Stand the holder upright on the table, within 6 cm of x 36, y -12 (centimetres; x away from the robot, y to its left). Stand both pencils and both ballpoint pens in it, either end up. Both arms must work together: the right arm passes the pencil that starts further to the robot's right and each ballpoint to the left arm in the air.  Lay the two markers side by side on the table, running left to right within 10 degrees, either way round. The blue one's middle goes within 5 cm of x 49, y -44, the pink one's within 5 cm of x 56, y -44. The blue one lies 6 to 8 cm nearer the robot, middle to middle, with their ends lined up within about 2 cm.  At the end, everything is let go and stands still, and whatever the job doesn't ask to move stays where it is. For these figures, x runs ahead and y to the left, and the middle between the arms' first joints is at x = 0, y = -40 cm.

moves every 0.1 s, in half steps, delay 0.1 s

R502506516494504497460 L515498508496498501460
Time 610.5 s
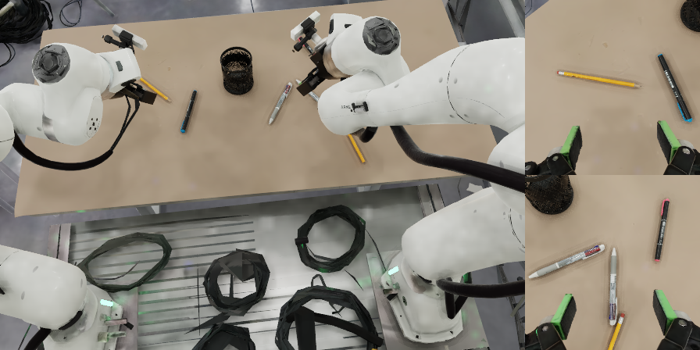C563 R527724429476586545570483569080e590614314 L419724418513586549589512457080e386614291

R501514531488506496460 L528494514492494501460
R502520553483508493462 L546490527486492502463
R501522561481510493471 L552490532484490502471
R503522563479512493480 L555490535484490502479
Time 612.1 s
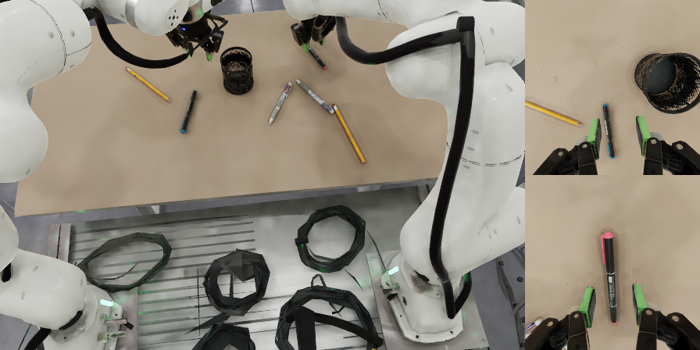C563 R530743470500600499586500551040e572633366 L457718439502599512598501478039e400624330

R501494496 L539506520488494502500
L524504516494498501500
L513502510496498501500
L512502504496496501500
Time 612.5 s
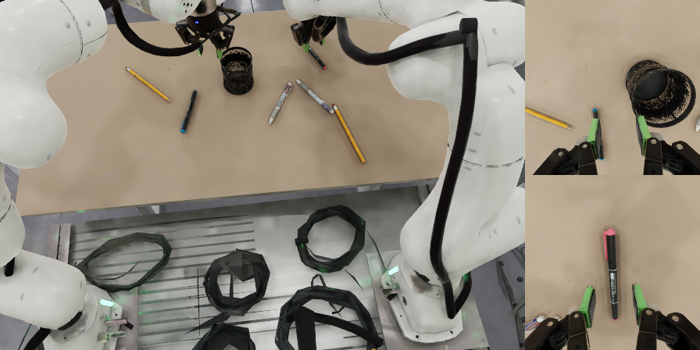C563 R530742469500600500586500551040e572632365 L463719442501600506598500481039e403628337

L519506507494496501500
L517506511
L513502508496498499500
L511502506496496501500
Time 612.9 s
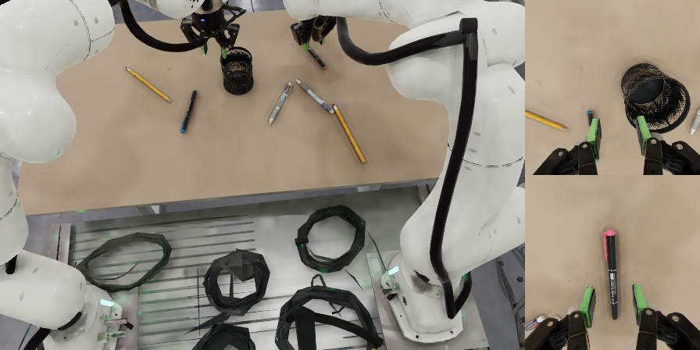C563 R530742469500600500586500551040e572632365 L465721444500600502599500483039e405631340

L513504506
L513504506498498502500
L506500503
hold
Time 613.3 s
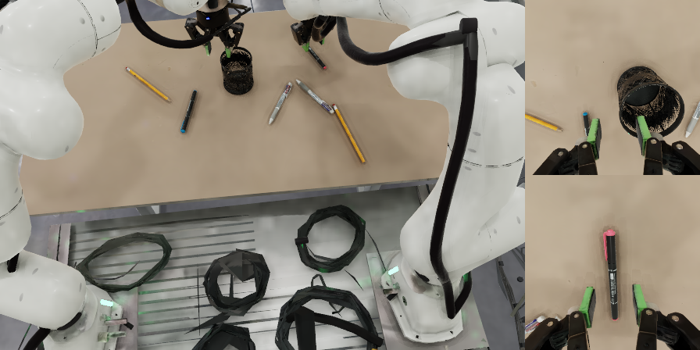C563 R530742469500600500586500551040e572632365 L468722444500600500599500485039e406633343

hold
hold
hold
R500508500500502500490 L504510501
R498518498500502500490 L506520501
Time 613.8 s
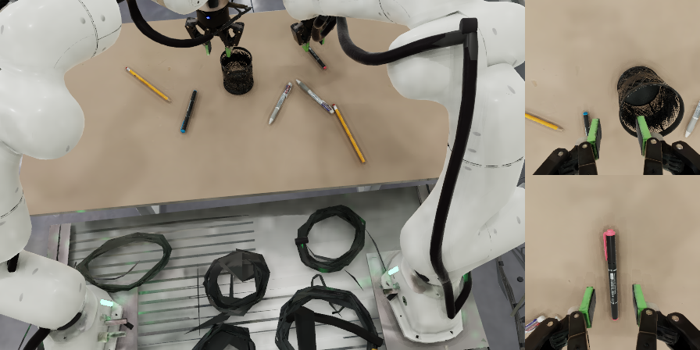C563 R530742469500600500586500551039e572632366 L468722445500600500599500485039e406634343

R498524500500500500492 L508530501
R498526500 L506534501
R500520500 L504528501
R500518500 L502524500
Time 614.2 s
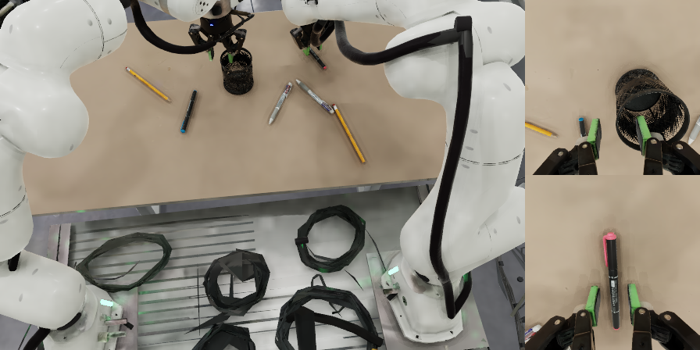C563 R530747469500600499586500551030e571634367 L469728444499600500599501485039e407635344

R500510500502500500470 L502512500500500498460
R500506500500500500470 L500506500500500498460
R500502498500500500473 L500500500500500498463
R500500498500500500481 L500500500500500500471
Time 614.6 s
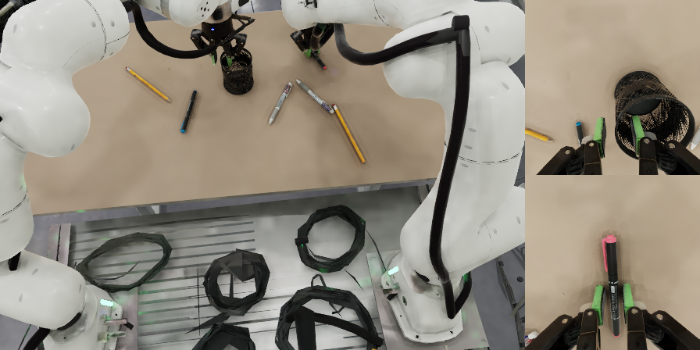C563 R530749469500600500586500551015e571634368 L469730444500600500599500485024e407635345

R500500500500500500490 L500500500500500500480
R500500500500500500490 L500500500500500500488
R500482500500500500490 L500486500500500500494
R500466500 L500472500500500500494
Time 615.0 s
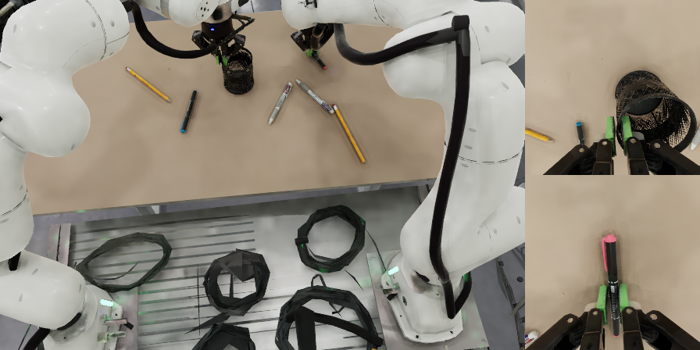C563 R530748469500600500586500551010e571634367 L469730445500600500599500485006e407635345

R502442498 L500454498500500500494
R503436496 L501446496
R500462498 L500468498
R500490498 L500490498
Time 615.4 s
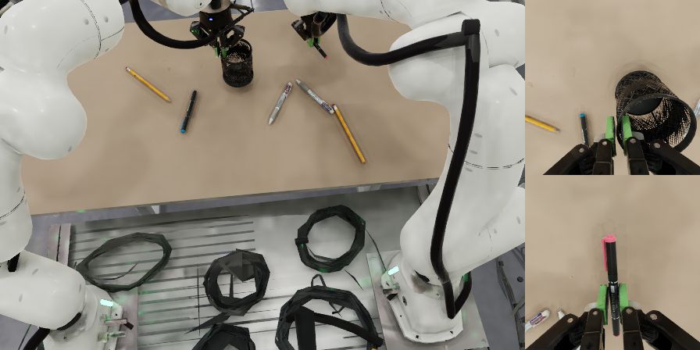C563 R530738469500600500586500550010e572631365 L469721445500600500599500486006e407634343

R498508500 L502506500
hold
hold
hold
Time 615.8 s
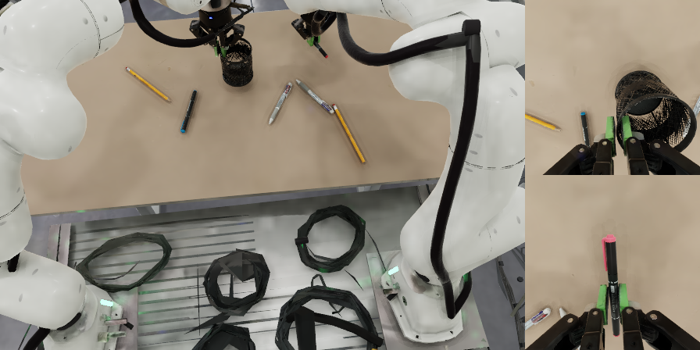C563 R530738469500600500586500550010e572631364 L469721445500600500599500486006e407633343

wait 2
R485500492500490500490 L488500488
R472502484500480500490 L473500476500498500494
R455502475500470500490 L453498461500496500494
R451502474502464500490 L446496455500494498494
R447502474502464500490 L445500451
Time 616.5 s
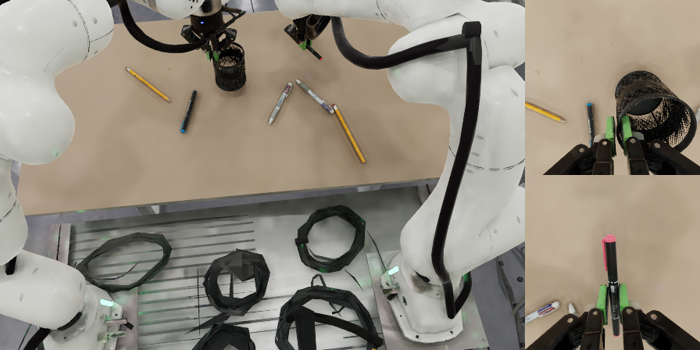C563 R523738465500600499576500565010e571631363 L463721439500600499599500488006e404629338

R447502474500464500490 L446502453502496500494
R449502474500464500490 L446500453502494500494
R449502474500464500490 L446498453502494500494
R447504474500464500490 L444500453500494500494
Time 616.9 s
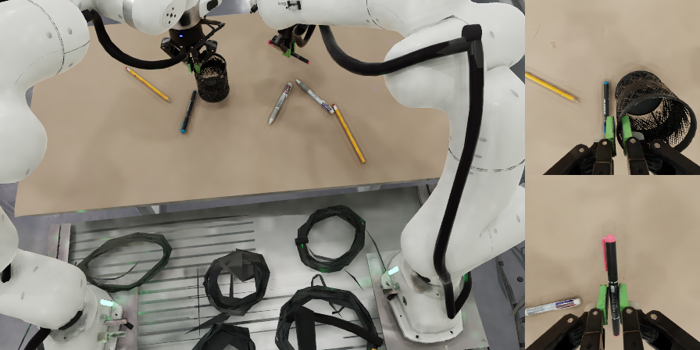C563 R512738459500600500555500583010e569631362 L452721430500600500600500491006e399622327

R447504474500464500490 L446502453500494500494
R449504478500464500490 L448502454500494498494
R447502478502464500490 L444500453
R447504476500464498490 L445498451502496500494
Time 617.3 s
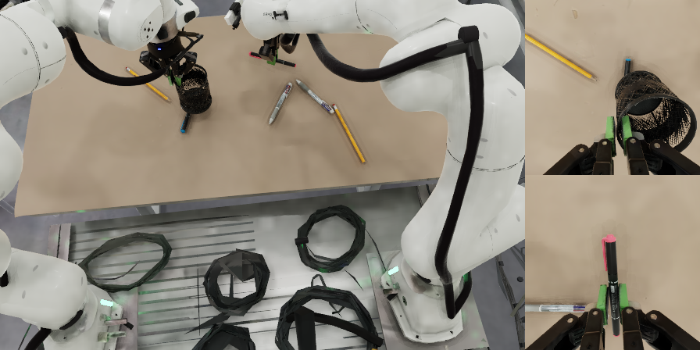C563 R501738453500600500530500595010e566631362 L441721421500600499600500495006e395618316

R445504475500462498490 L446500453502494500494
R447504478500462500490 L448500454502494500494
R447502478500464500490 L446502453500494498494
R459516480500472500490 L444500453500494498494
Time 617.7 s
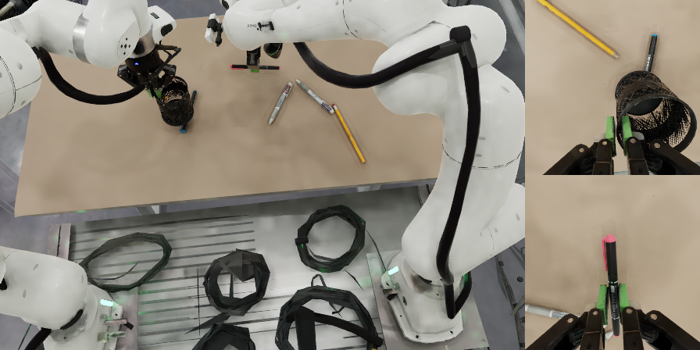C563 R489739447500600500502500600010e563633362 L430721411500600500600500499006e392615304

R464530484500478500490 L446500453
R482544497500488500490 L446500453502496500494
R493542503 L448500454502494500494
R499526504 L444500453502494500494
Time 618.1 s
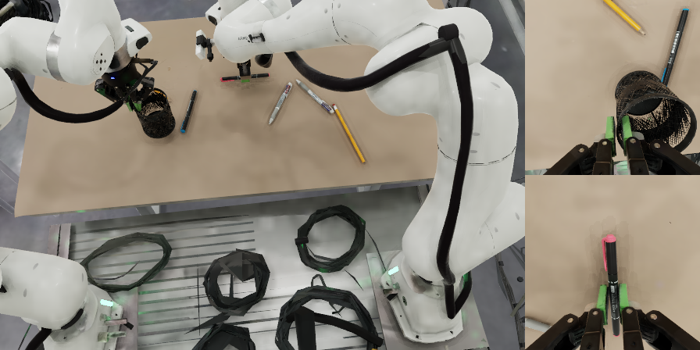C563 R483745444500600499489501599010e561635364 L419720402500600500600500503006e389614293

R499512504 L444500453500494500494
R500504502502500500520 L446500453
R500504502502500500520 L446500453500496500494
R502502502500500500520 L446500453500494500494
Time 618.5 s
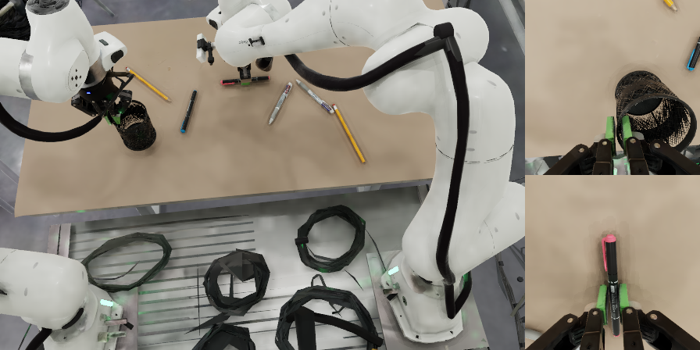C563 R483748445500600500489500599015e560636365 L408720393500600500600500507006e387615281

R502500502500500500511 L445500451500494500494
R507482497500492500500 L455514461
R511464492500486500500 L464528470502498500494
R525460482500476500500 L482542485
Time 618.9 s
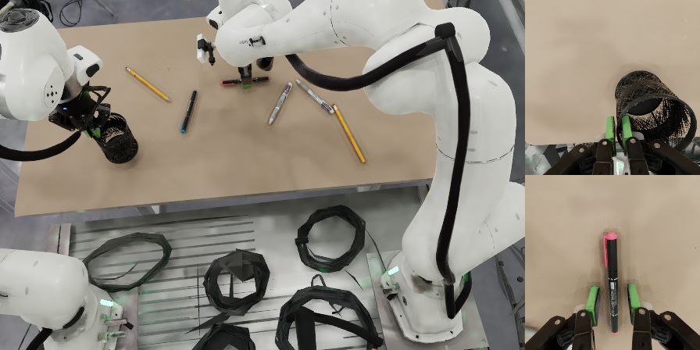C563 R484746445500600500485500599030e561635364 L398722384500600499599500510006e385618271

R532472477500466500500 L493544495
R534488475500462500510 L498528500
R532490479500464500510 L500516502
R532488477500464502508 L500504502500500502524
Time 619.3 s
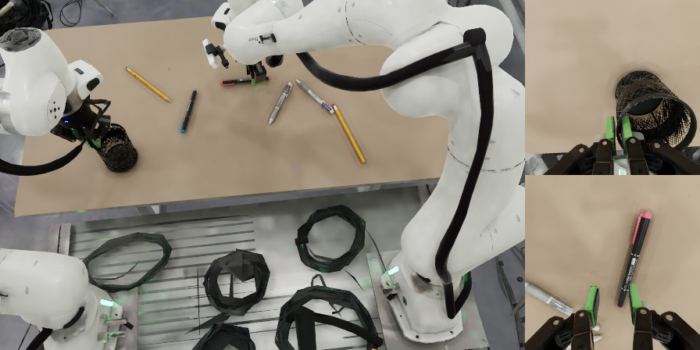C563 R490741440501600500461500592036e566630359 L397729383501600500599499511006e385617272

R532490477500464502500 L498502500500500502524
R534492477500464502500 L498502500500498500523
R532496477500464500500 L498502500500498500515
R530500476500462500500 L498480500500500500507
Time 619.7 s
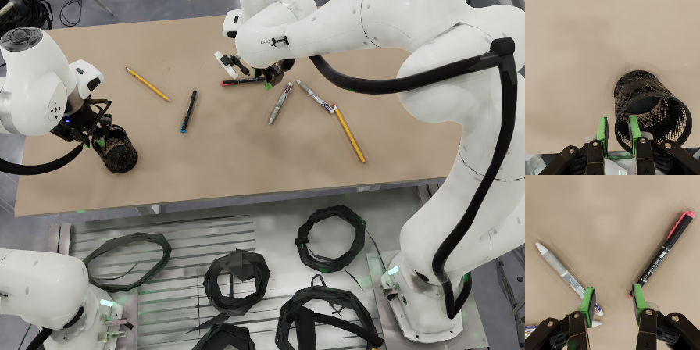C563 R497739436500600500437500578040e570625354 L397729383500600500599500511026e385617272

R530504476500462500500 L498456500
R532506479500464502500 L508440511502494502510
R532508479500464502500 L516446525505488505510
R532512479500464502500 L530470543507484505510
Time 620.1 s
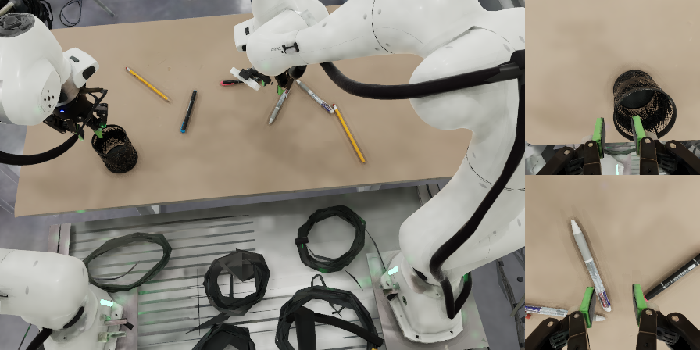C563 R503739431501600500418500557040e573622349 L398720385500600502599500514033e385618270

R530516478500464502500 L531484551509480505500
R518510489500480502500 L532496557511478506500
R505502497 L532500555511478508500
R496498499 L532508553511478508500
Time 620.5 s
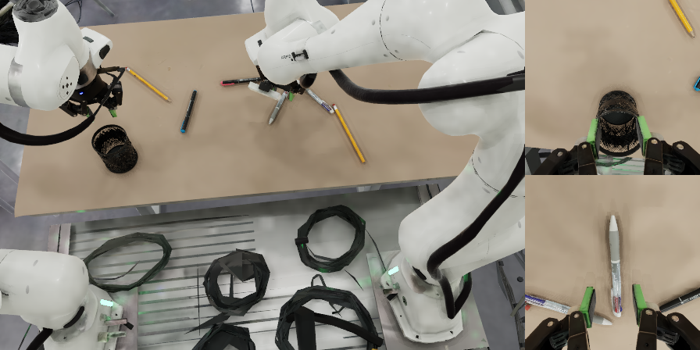C563 R508742428500600500409500540040e575620346 L405716396495600509596502528040e388616277

L530516555511478508500
L528528553511480508500
L527532551511480508500
L525534548513478508500
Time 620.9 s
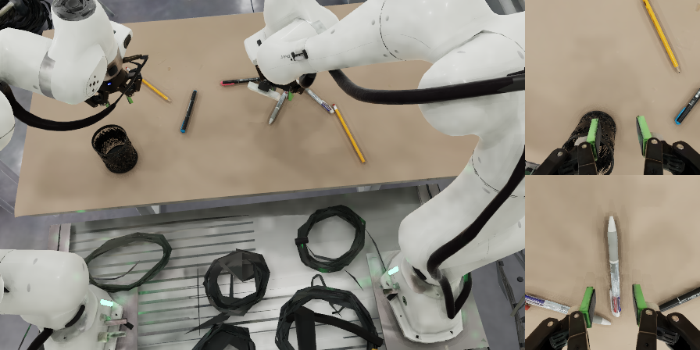C563 R508742428500600500409500540040e575620346 L411720406489598515590504543040e392615287

L525536548513478508500
L525540546511480508500
L525542546511480506500
L523540548511480506500
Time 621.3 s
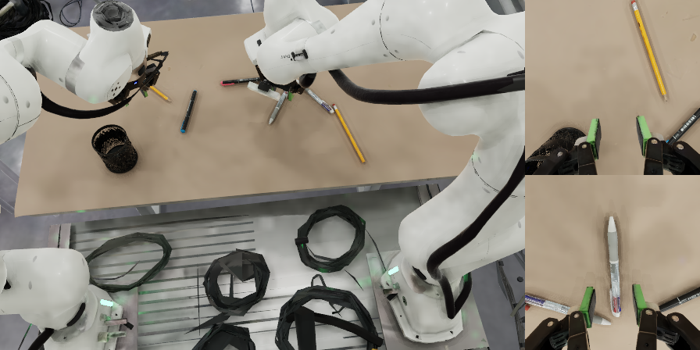C563 R508742428500600500409500541040e575620346 L417728416481596521582504557040e394615300

L525538546511480506500
L514522528507488505500
L512518526505490505500
L510516526507488505500
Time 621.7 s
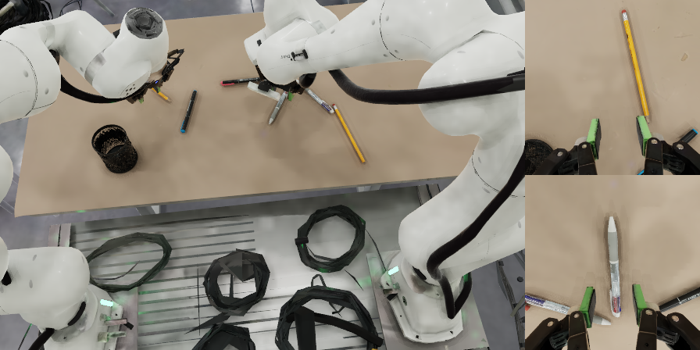C563 R508742428500600500409500541040e575620346 L422735423476594524575502566040e394617314

L520522531507488505500
L511518518504492503500
L504506513504494503500
L504504513504494503500
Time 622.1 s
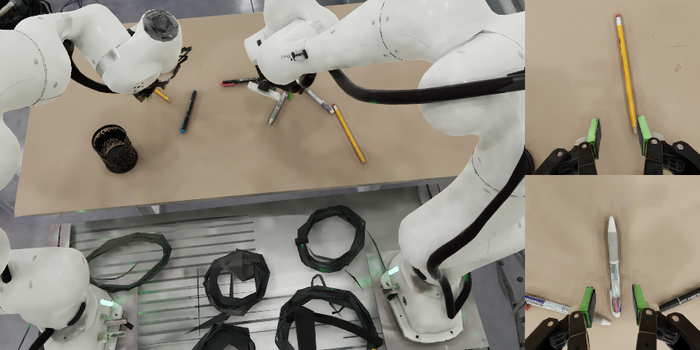C563 R508742428500600500409500541040e575620346 L424738428472592526571501571040e394619321

L510510516504494503500
L508510515502494502500
L504506511504494503500
L504504511504494503500
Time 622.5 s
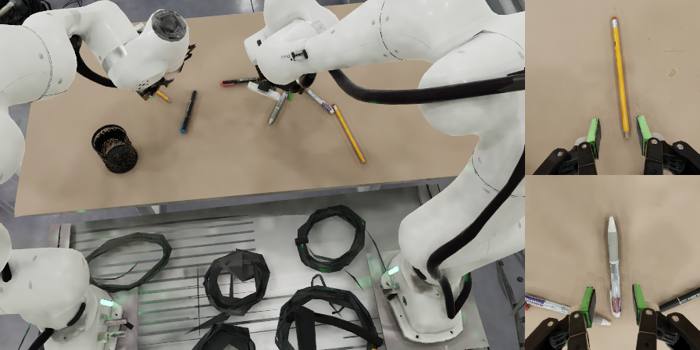C563 R508742428500600500409500541040e575620346 L426740431470592527568501574040e394620325

L504508511
L504508511502496502500
L501504506
hold
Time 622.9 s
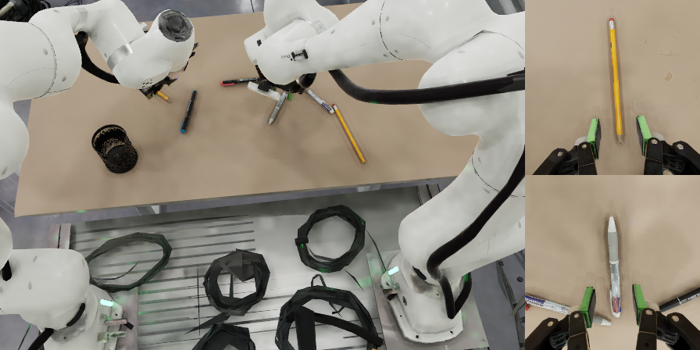C563 R508742428500600500409500541040e575620346 L427741433469591527566500576040e394622327

hold
hold
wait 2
R498508502500500500490 L496508501500500500490
R498516502500502500490 L491516505500500500490
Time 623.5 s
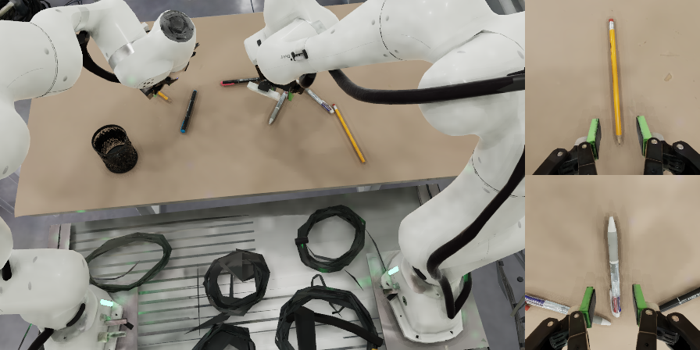C563 R508742428500600500409500541039e575621346 L427741433468591527565500576038e394622328

R499524504500502498493 L491524509500500500493
R501526504 L492530511
R500522502 L498526510
R500518502 L501522506
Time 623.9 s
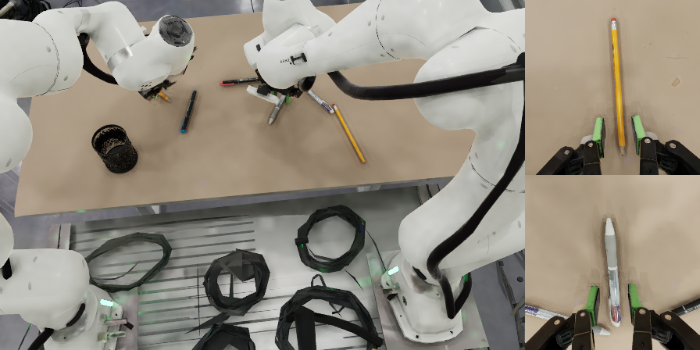C563 R508747428500600499409500541031e574622349 L425746434468591527565501576030e394623330

R502510500502500500470 L502512502500500500470
R502504500502500500470 L502506502500500498470
R502502500500500500472 L502502502500500498473
R504500501500500500481 L502502502500500500481
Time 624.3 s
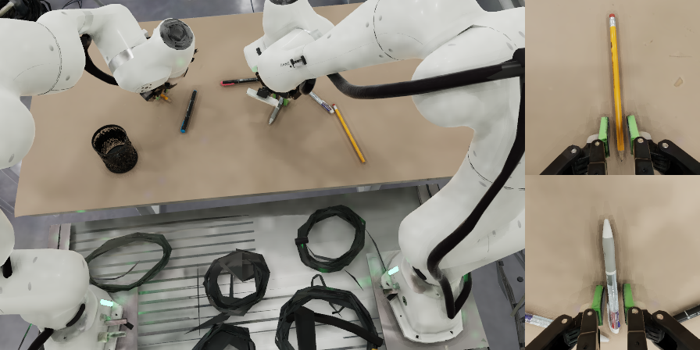C563 R507749428500600500409500541015e574622350 L425748434468591527565500576014e394624332

R502500500500500500490 L500502500500500500489
R502500500500500500490 L500502500500500500494
R502482498500500500490 L500484500500500500494
R502466498 L500468500500500500494
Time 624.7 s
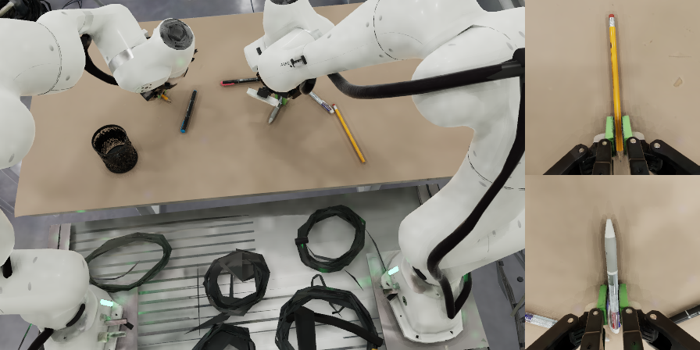C563 R508748428500600500409500542010e574622349 L425748434468591527565500576006e394624331

R500442498 L500444500
R500436498 L501434496
R500462498 L501458496
R502490498 L499488496
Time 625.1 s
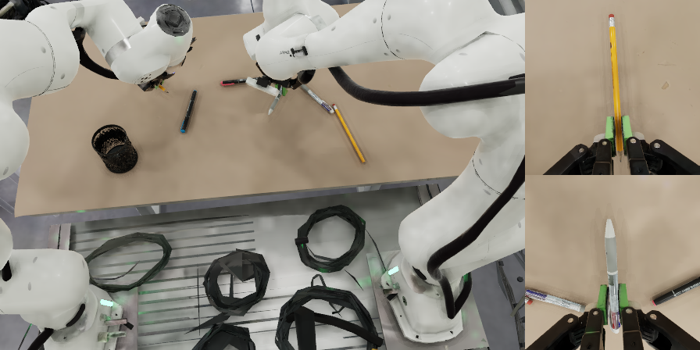C563 R508738428500600500409500542010e575620345 L425737435468590528565500576006e394621327

R500508500 L498508498
hold
hold
hold
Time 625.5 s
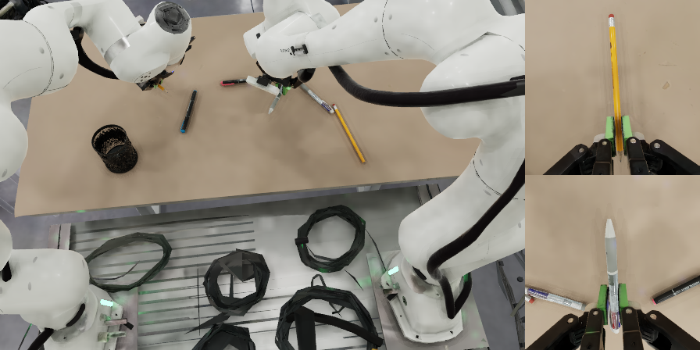C563 R508738428499600500409500542010e575620344 L425737434468591527565500576006e394621326

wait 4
L498484490494504497494
L495468481487508492494
L490448470479512489494
L491442464476514486494
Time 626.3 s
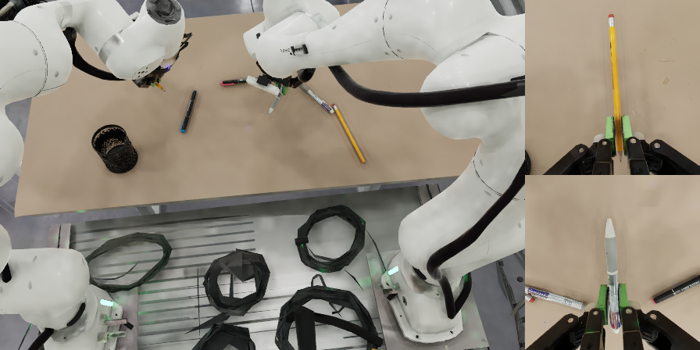C563 R508737428500600500409500542010e575620344 L424733432472593523568503573006e394619322

L494442461474514486494
L494440463474514486494
L492442462474514486494
L492442462474514486494
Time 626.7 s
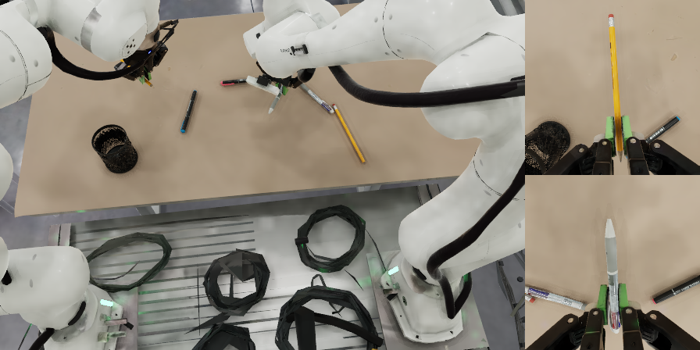C563 R508737428500600500409500542010e575620344 L422720425482598508576508564006e394617313

L490444460474514486494
L492444458472514486494
L491446456472514484494
L489446454472514484494
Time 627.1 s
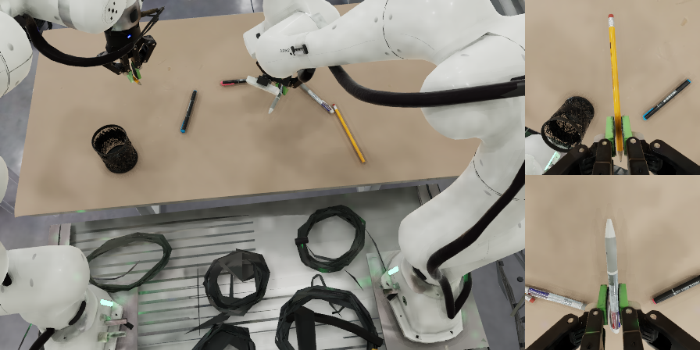C563 R508737428500600500409500542010e575620344 L420709416492599491584512554006e393616309

L487450450472514486494
L488452448472516486494
L487456450472516484494
L486458447472516484494
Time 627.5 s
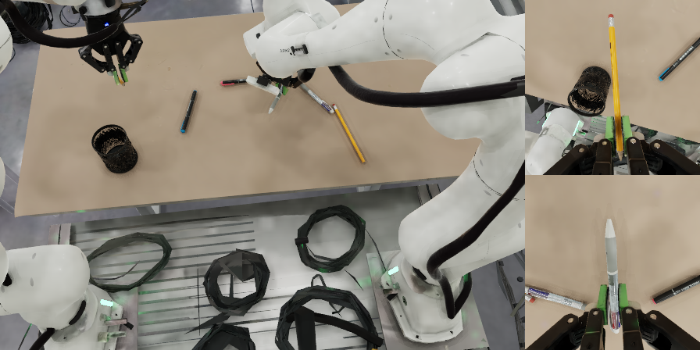C563 R508737428500600500409500542010e575620344 L417699405500596471590512541006e392616309

L484462445472516486494
L484464443472514486494
L483470441472514484494
L483474441472514484494
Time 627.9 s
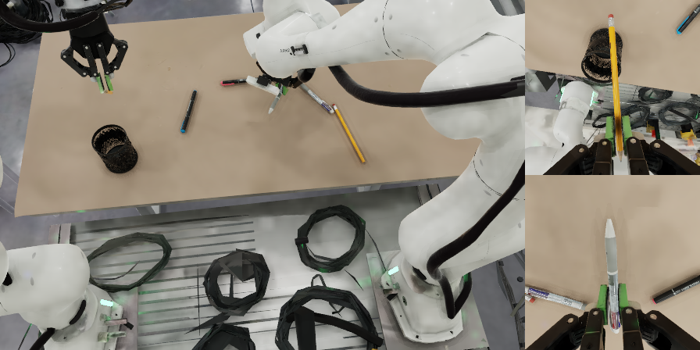C563 R508737428500600500409500542010e575620344 L413691392506588452595509528006e391616310

L484482445476514486494
L487486453479512489494
L490490462483508491494
L495494479491504495493
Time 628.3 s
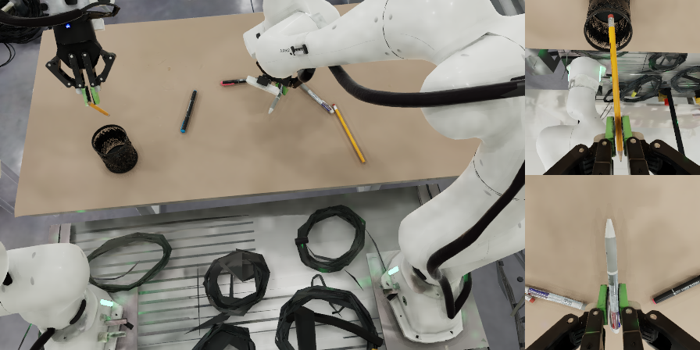C563 R508737428500600500409500542010e575620344 L410687381508578438598505518006e390616310

L496498485495504495493
L497498481493504495494
L495496477491504495493
L496496483495504495494
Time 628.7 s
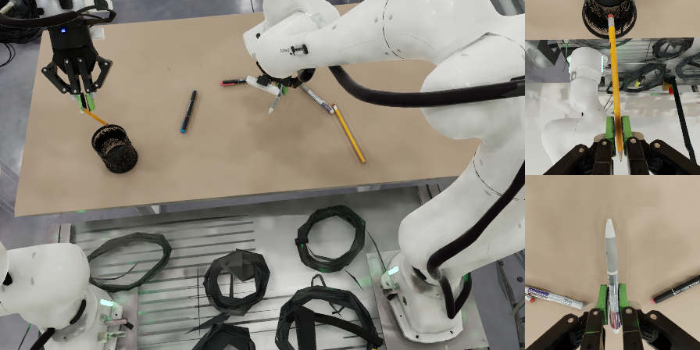C563 R508737428500600500409500542010e575620344 L408687377508574433599503515006e390616310

L496496485494502497493
L496498485494502497493
L496498487495502495493
L496498487495504495493
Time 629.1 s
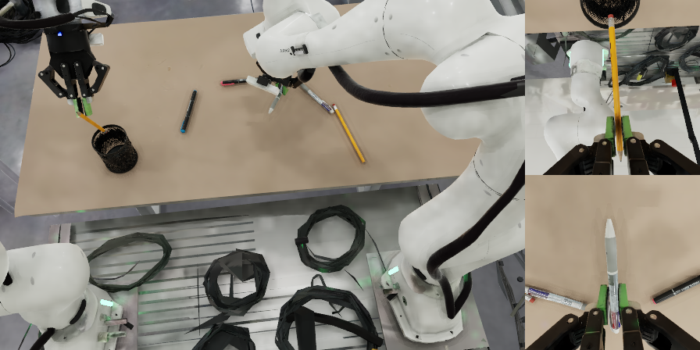C563 R508737428500600500409500542010e575620344 L408686374508571430599501512006e389616309

L497498491
hold
hold
hold
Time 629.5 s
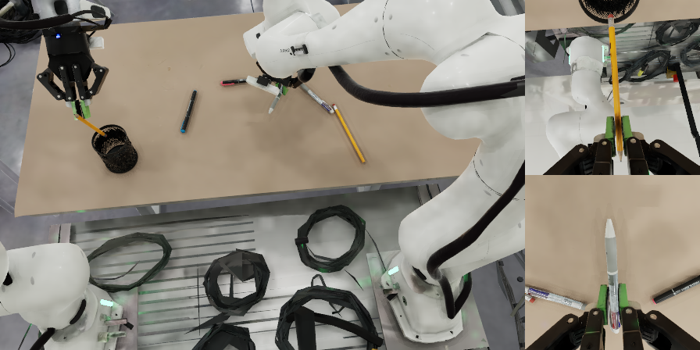C563 R508737428500600500409500542010e575620344 L407686373508569428599500511006e389616310

L500514502
L501530504
L501550504
L501558506
L499560506
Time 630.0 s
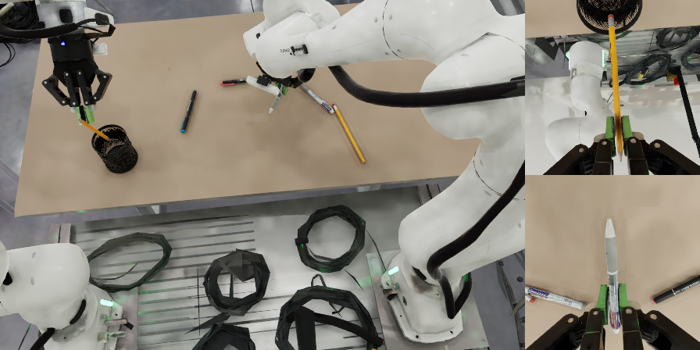C563 R508737428500600500409500542010e575620344 L407693373508569428599500511006e389616311

L499556508
L499552506
L501548506
L501544504
